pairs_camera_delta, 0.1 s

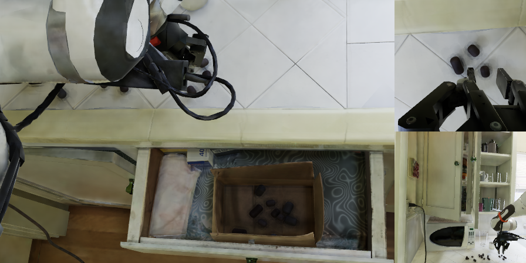R -28 -102 756, 27 29 92, -95 -9 31, 33. Camera 711, -26 -30 -92

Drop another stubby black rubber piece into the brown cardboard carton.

position x=+1 y=-2 z=+30 rotation rx=-1.2 ry=-0.6 rz=-0.1 grip=+1
